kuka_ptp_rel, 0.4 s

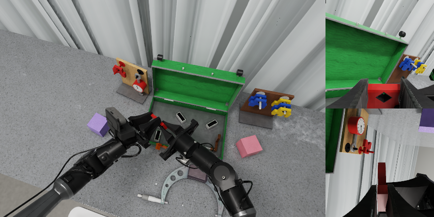R joints 31 102 -86 67 27 100, 390 79 205, 49 82 -30, -87 46 -18, 10. L joints -20 82 -52 34 -26 -61, 398 116 224, 83 -56 -4, -48 -75 46, 35. Camera 156 12 807, 43 13 -89, 29 -96 0

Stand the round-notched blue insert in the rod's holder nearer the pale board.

R: PTP_REL {A1 -0.19, A2 -0.43, A3 0.40, A4 0.13, A5 0.22, A6 -0.20}
R: GRIP(25.6)
L: PTP_REL {A1 0.80, A2 0.07, A3 0.05, A4 1.34, A5 -0.08, A6 -0.71}
L: GRIP(19.5)
